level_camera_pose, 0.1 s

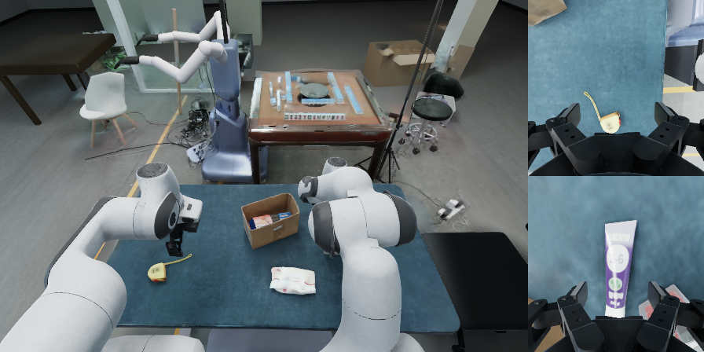R 251 983 712, 0 100 0, 78 0 -62, 69. L -283 747 443, -3 100 1, -4 0 -100, 85. Camera 1072, -2 71 70, 100 3 0
R563746428500600500578500438069 L429687361497600501496500400085

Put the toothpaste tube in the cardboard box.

R563747428500600500578500437069
